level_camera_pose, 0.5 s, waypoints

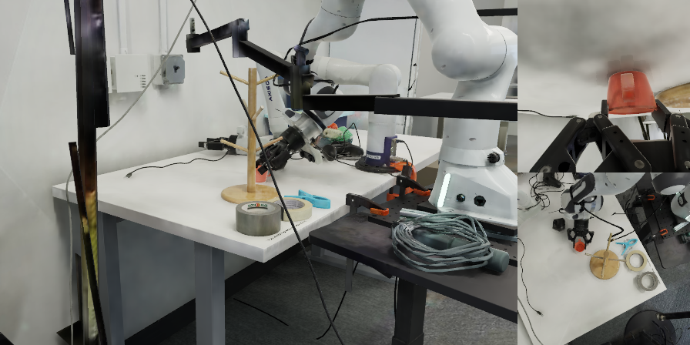R 2 351 1434, -75 61 -26, 32 -1 -95, 57. Camera 391, 0 25 97, 100 -1 0
R501588608425561474532499405057

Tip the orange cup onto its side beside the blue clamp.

R501580609425561474532500405016
